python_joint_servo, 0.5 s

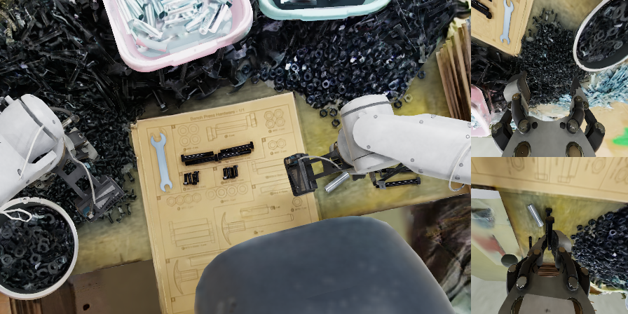R joints -22 -40 -4 -105 -41 -29 68, 324 -203 58, 0 -1 -100, 100 7 0, 8. L joints -38 -59 67 -99 89 -35 17, 396 275 166, 0 0 -100, -50 86 0, 79. Camera 179 34 1242, 16 -3 -99, -21 -98 0
right.servo_j([-0.388, -0.694, -0.069, -1.830, -0.717, -0.513, 1.188])
right.gripper.move(0.008)
left.servo_j([-0.660, -1.027, 1.178, -1.722, 1.552, -0.604, 0.298])
left.gripper.move(0.079)

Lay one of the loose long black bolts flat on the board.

right.servo_j([-0.410, -0.863, -0.060, -1.806, -0.661, -0.362, 1.287])
right.gripper.move(0.000)
left.gripper.move(0.080)
